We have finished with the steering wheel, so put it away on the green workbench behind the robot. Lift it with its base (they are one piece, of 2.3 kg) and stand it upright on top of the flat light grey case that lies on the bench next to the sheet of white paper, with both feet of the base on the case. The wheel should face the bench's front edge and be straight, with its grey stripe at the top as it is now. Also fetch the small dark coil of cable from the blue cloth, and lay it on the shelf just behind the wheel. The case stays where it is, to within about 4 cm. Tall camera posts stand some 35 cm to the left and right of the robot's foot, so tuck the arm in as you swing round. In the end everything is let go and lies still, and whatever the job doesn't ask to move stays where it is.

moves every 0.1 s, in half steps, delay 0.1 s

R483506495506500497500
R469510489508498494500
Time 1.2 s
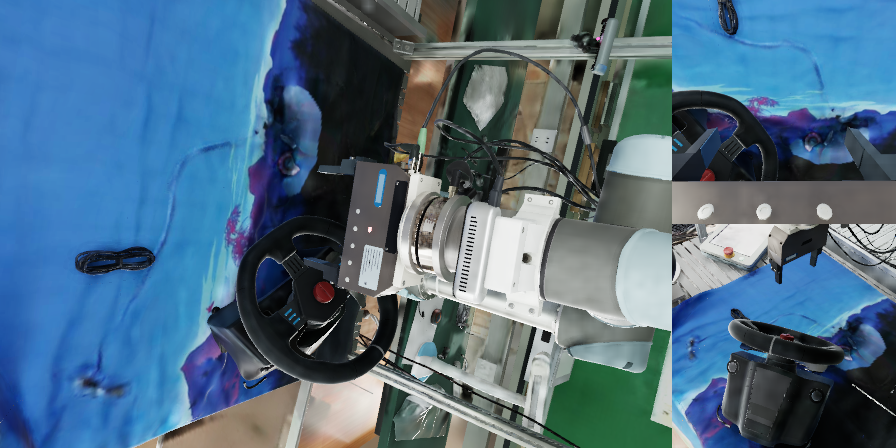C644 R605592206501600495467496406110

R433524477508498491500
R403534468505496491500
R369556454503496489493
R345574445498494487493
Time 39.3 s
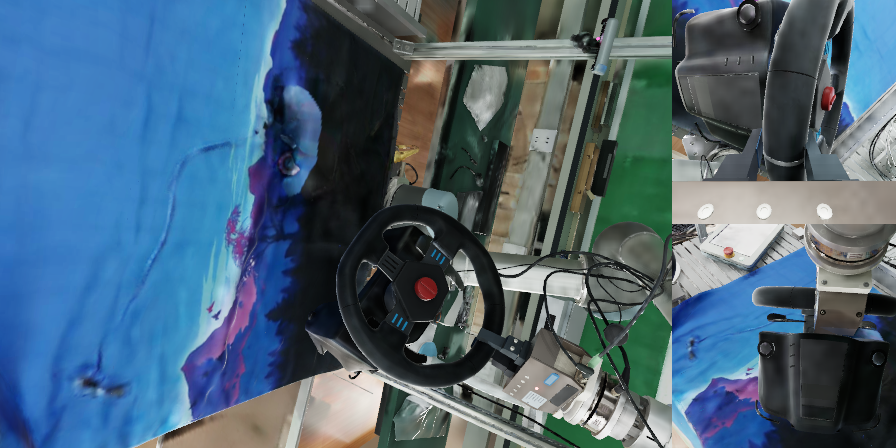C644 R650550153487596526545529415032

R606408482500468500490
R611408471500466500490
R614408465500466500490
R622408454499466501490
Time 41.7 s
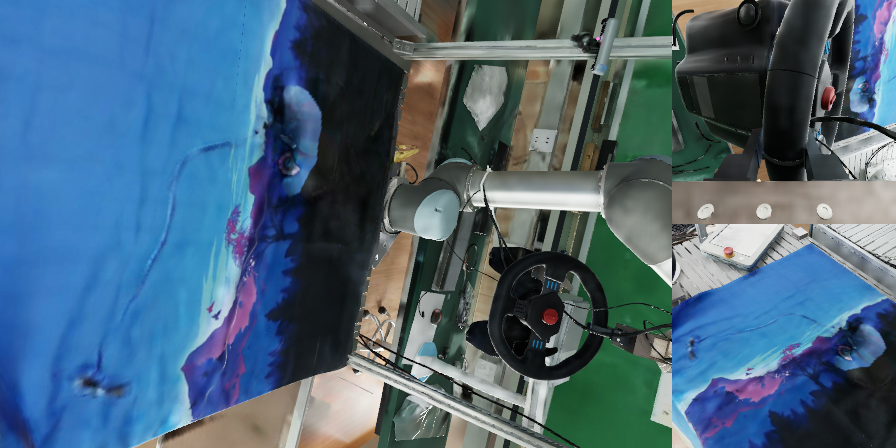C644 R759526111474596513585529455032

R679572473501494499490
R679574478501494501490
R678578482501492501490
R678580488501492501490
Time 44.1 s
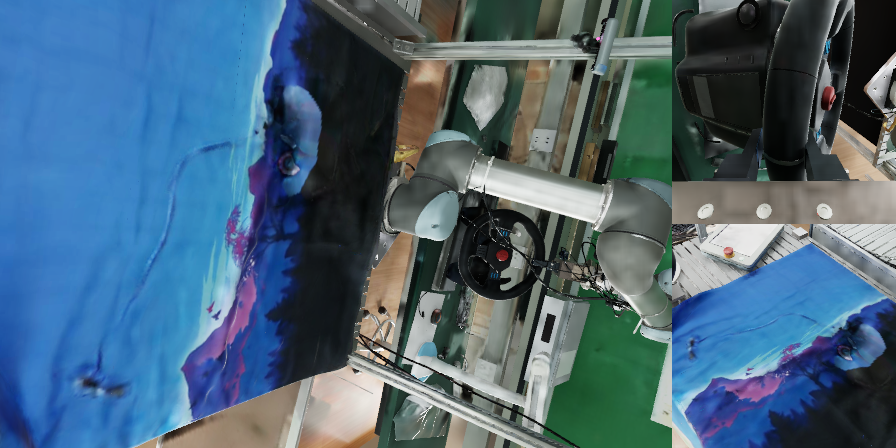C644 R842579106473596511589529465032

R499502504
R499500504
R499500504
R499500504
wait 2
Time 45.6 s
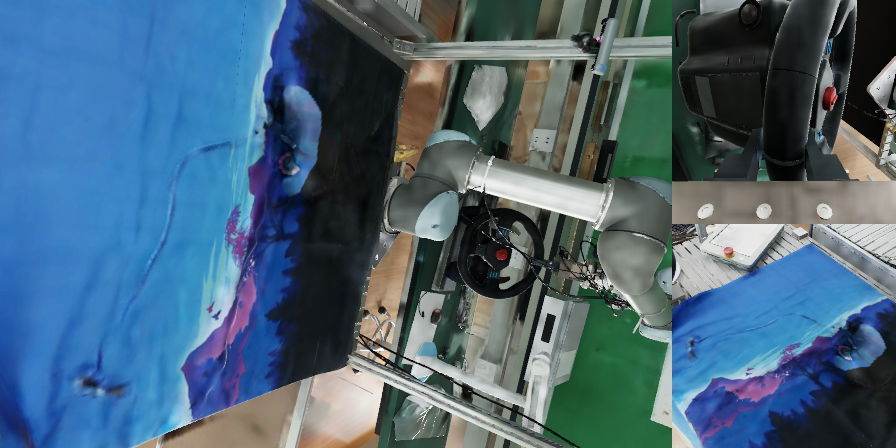C644 R843579106474596510589528465032

R500498500
hold
hold
R503498497
hold
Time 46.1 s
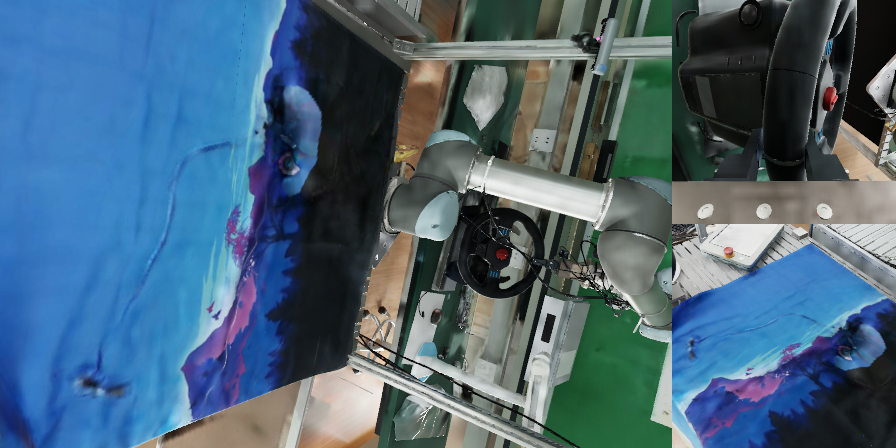C644 R842579107474596510589528465032

hold
hold
hold
hold
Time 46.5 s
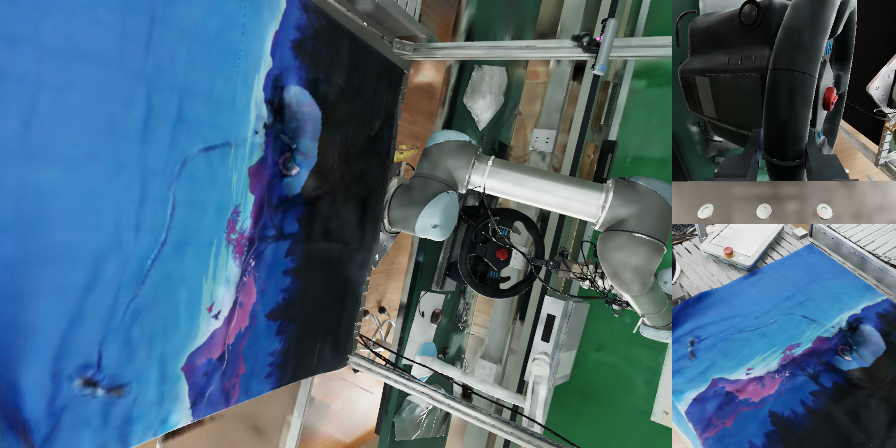C644 R843579106474596510589528465032

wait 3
R500500500500500500540
R500500500500500500540
R500500500500500500540
R500502500500500500527
R500502500500500500512
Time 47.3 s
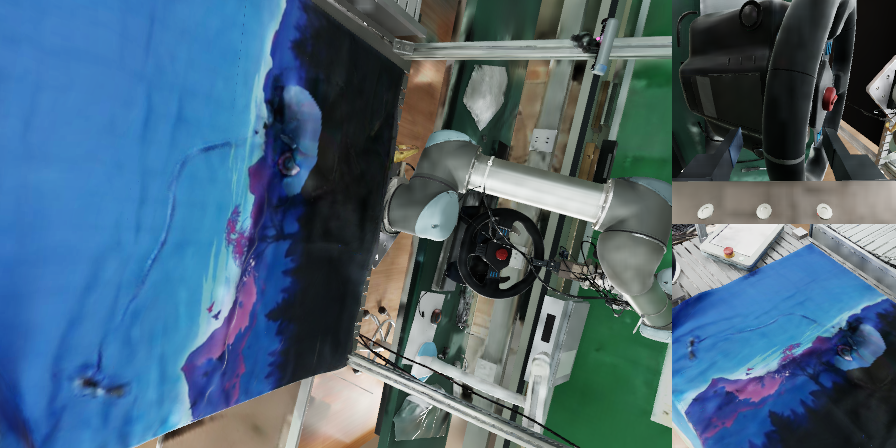C644 R843579106474596510589528465073

R500502500500500500505
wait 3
R500484500
R500468500
R503434500
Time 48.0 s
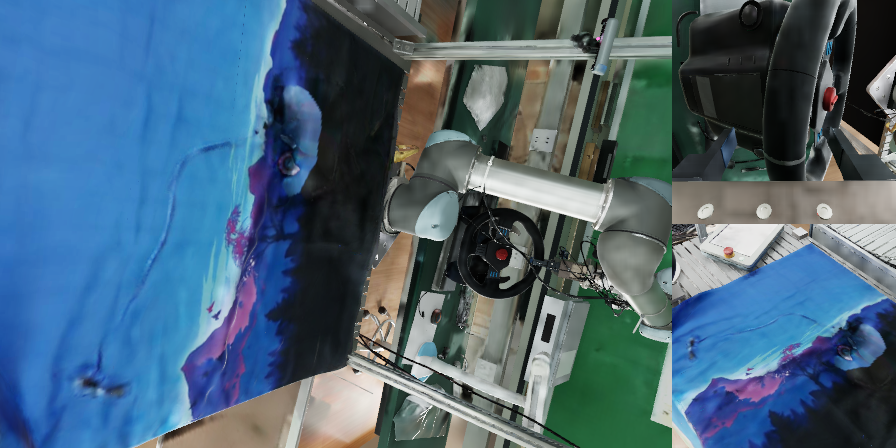C644 R843579106474596510589528465081

R504406499
R494386494
R484372490500500497500
R453376483497500494500
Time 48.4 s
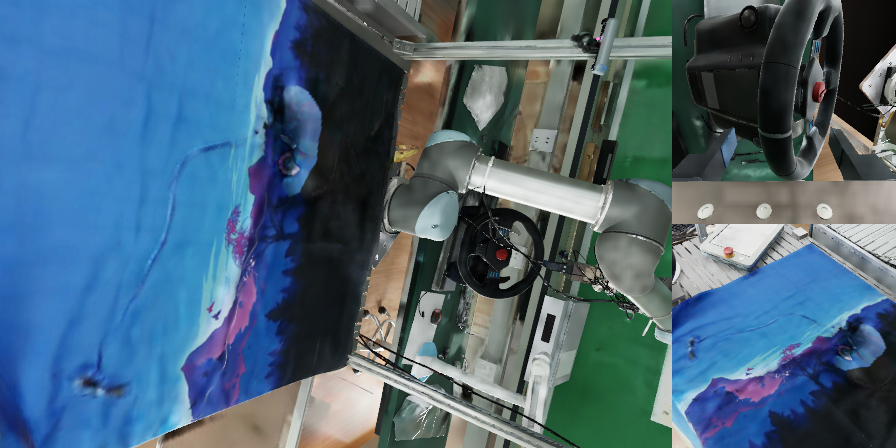C644 R843569106474596510589528465081

R423384473497500492500
R402400469497500489500
R386412465496500487500
R396430469496500487500
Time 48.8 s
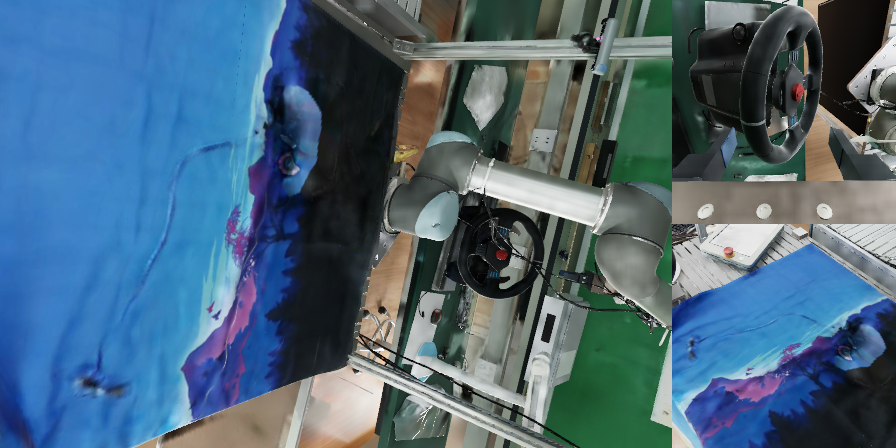C644 R835555103477597509590525464081

R409446476496500490500
R437466484497500494500
R460478489
R479488493
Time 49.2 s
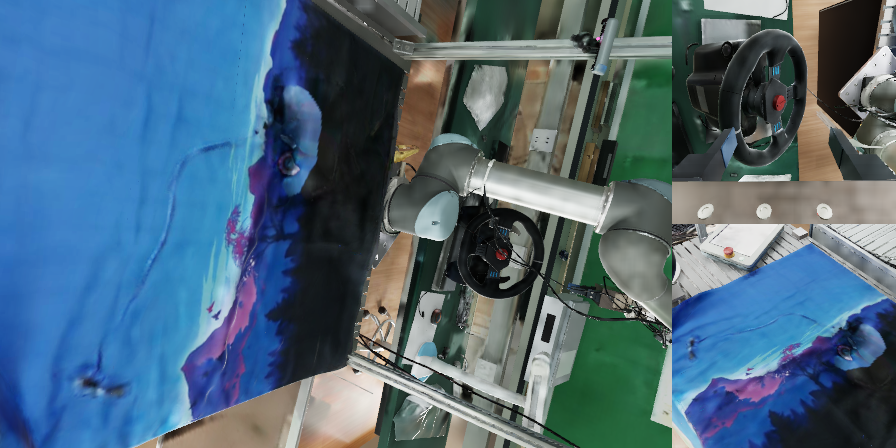C644 R824548100481598507591520464081

R490494496
R494498497
R496498499
hold
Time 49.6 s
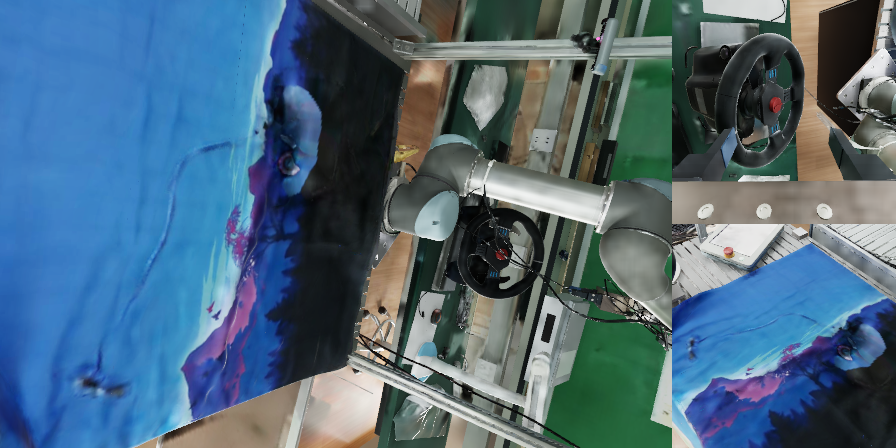C644 R823547099481598507591520464081

hold
hold
hold
hold
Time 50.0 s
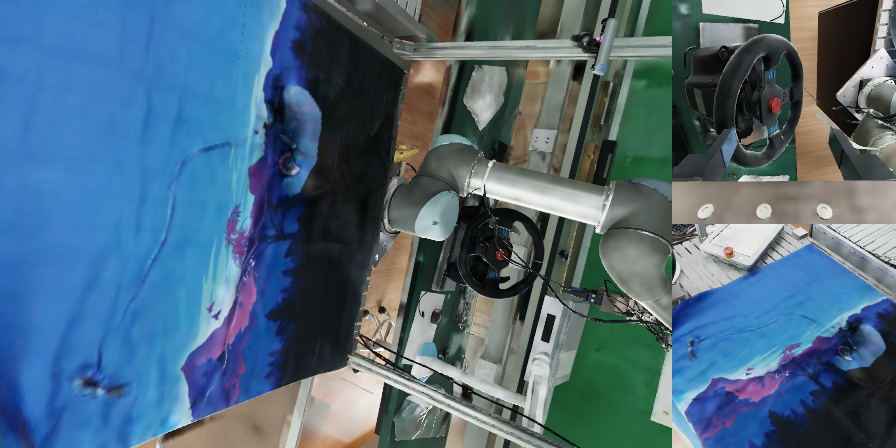C644 R822547099481598507591520464081

hold
hold
hold
hold
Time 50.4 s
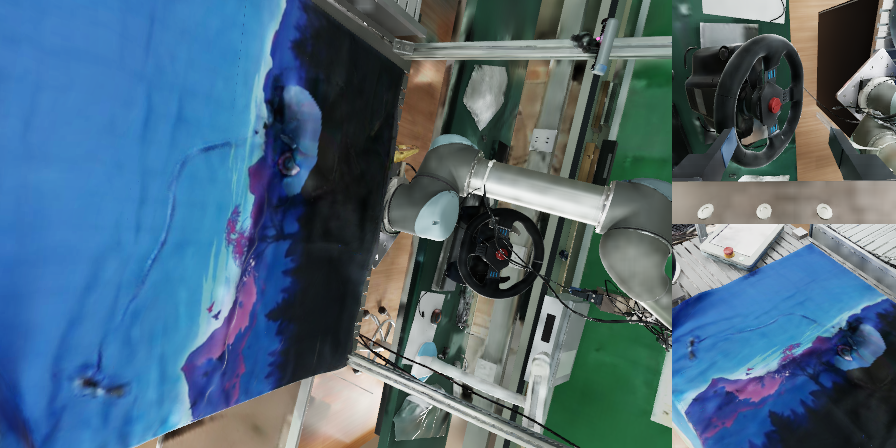C644 R822546099481598507591520464081

hold
hold
hold
hold
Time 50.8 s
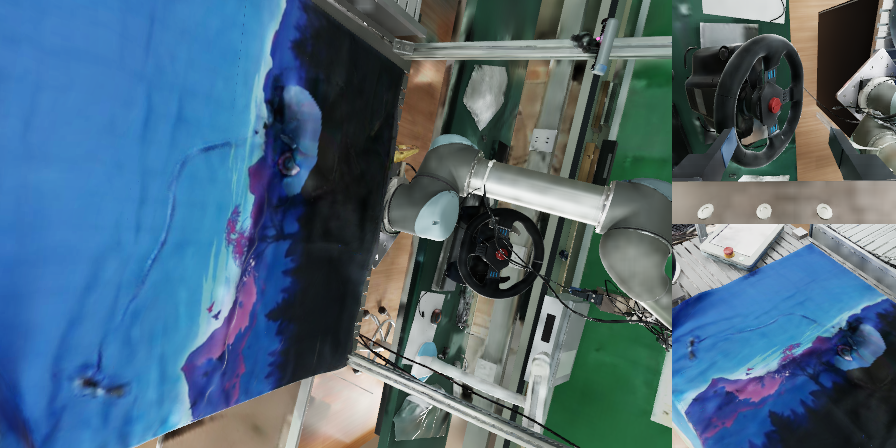C644 R822546099481598507591520464081

hold
hold
hold
hold
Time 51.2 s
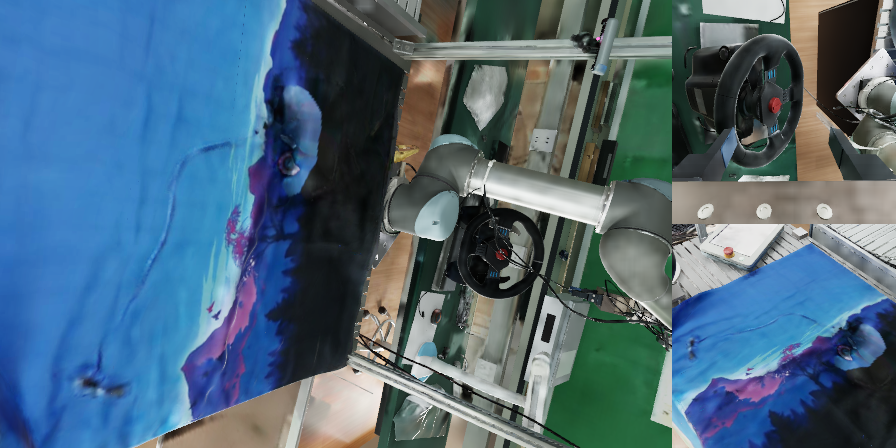C644 R822546099481598507591520464081

done
